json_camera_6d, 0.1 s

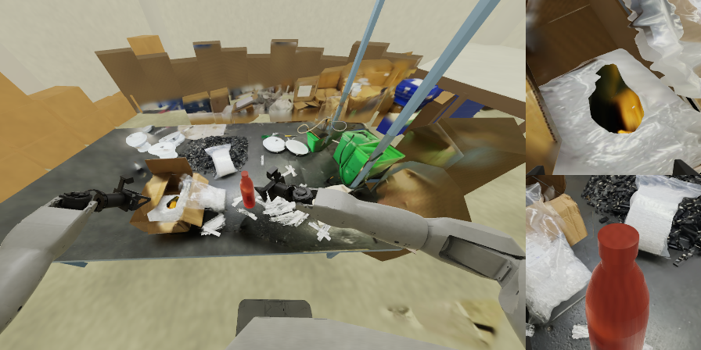R 0 36 675, -70 -24 68, 66 -57 48, 84. L -557 106 685, 27 6 96, 91 31 -28, 61. Base. Camera 863, -2 -66 -75
{"right": {"position": [0.000, 0.036, 0.675], "rotation": [-0.270, -0.786, -0.556, 0.663, -0.570, 0.484], "gripper": 0.084}, "left": {"position": [-0.557, 0.106, 0.685], "rotation": [0.314, -0.949, -0.033, 0.909, 0.310, -0.279], "gripper": 0.061}, "base": [0.000, 0.000, 0.000]}

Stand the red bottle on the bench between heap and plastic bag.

{"done": true}
